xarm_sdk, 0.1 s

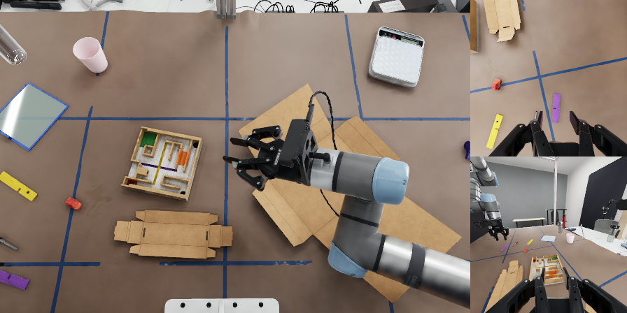R 422 -23 198, 33 87 -36, 94 -35 0, 41. L 173 489 96, 0 -1 -100, -97 23 0, 60. Camera 189 -20 792, 35 -1 -94, -1 -100 1
right.set_servo_cartesian([421.9, -22.9, 197.8, -179.8, -68.7, 69.2])
right.set_gripper_position(395)
left.set_servo_cartesian([172.5, 489.0, 95.7, -179.9, -0.4, -103.3])
left.set_gripper_position(586)

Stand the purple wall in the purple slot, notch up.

right.set_servo_cartesian([422.0, -22.9, 197.6, -179.8, -68.7, 69.2])
right.set_gripper_position(391)
left.set_servo_cartesian([165.3, 499.7, 87.4, -179.9, -0.4, -105.9])
left.set_gripper_position(581)
